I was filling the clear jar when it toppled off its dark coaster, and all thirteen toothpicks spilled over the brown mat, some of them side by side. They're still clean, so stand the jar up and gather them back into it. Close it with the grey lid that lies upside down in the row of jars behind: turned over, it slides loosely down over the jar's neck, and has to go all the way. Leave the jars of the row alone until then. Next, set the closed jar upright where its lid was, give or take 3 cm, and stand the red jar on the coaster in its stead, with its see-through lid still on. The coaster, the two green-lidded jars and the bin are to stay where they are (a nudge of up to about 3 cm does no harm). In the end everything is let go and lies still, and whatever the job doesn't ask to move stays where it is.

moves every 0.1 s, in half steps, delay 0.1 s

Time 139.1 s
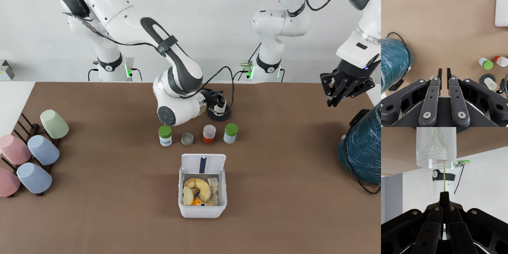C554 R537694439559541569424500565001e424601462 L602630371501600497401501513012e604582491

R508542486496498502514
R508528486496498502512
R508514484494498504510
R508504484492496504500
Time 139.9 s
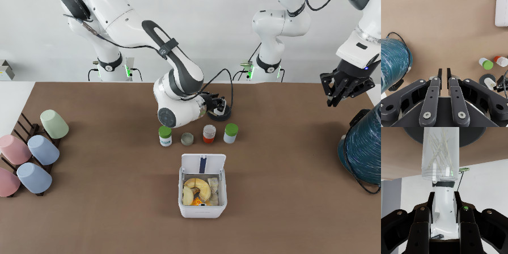C554 R536696436555551566421507561039e424599464 L602630371501600497401501513012e604582491

R448502468408478536528
R432512462402478538516
R420518456404478536500
R416522452406480534500
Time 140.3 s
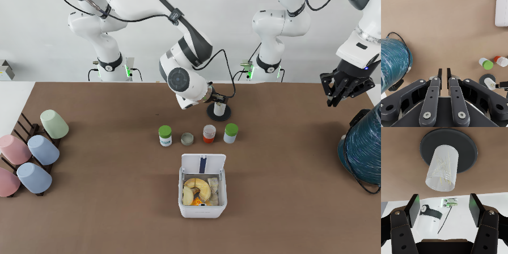C554 R529696432538583540412519543067e424590478 L602630371501600497401501513012e604582491

R414524448408480532500
R414526446410480532500
R422524448414480528500
R430520452418480524500
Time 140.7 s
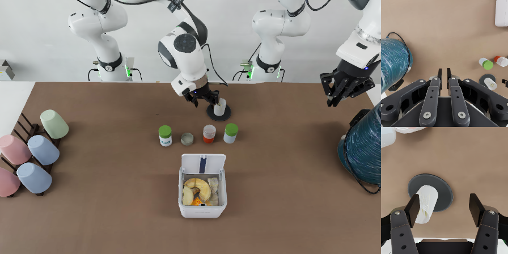C554 R517701424520598502405519523067e422584489 L602630371501600497401501513012e604582491

R444516458426482520500
R454512464434484516500
R466508468440484514500
R474506468444484512500
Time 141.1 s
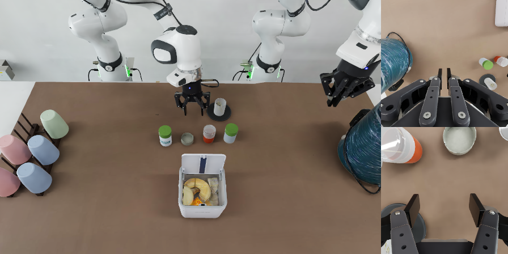C554 R507706418509595469401512509067e421583494 L602630371501600497401501513012e604582491

R484504470446484510500
R490504472448482508500
R496510470448482508500
R496518466448482510500
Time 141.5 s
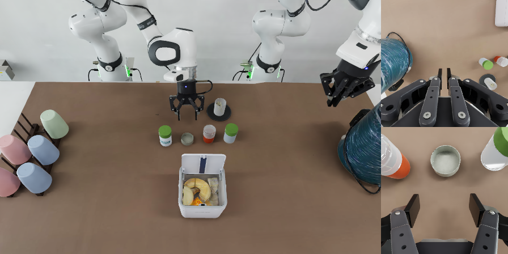C554 R501708413505585447400506499067e421583494 L602630371501600497401501513012e604582491

R502524464458486508500
R512532464470490504500
R522526472482492500500
R526516478490494498500
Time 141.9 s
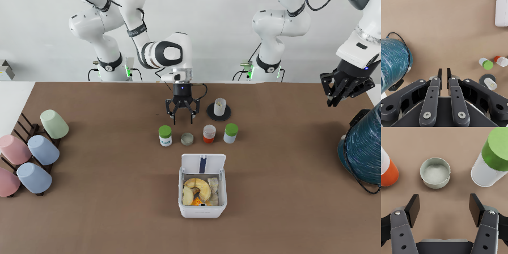C554 R497712410504573432400499493067e422583492 L602630371501600497401501513012e604582491

R532506480492494496500
R536498482492494496500
R536498484494494496500
R536500484494496496500
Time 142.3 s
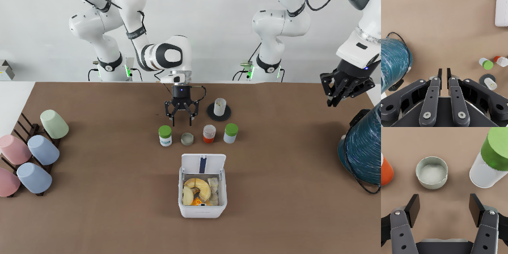C554 R497713409504572431400498492067e424584491 L602630371501600497401501513012e604582491

R530502486494496496500
R522506490
R510506494
R502504498
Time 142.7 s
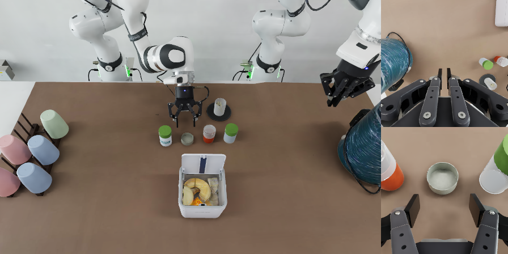C554 R501713408506570429400500491067e425585490 L602630371501600497401501512012e604582491

hold
R498494502
R498494502
R498494502
R498494502
R498494502
R498494502
R498494502
R498494502
R498500494
R498506486
R500516468
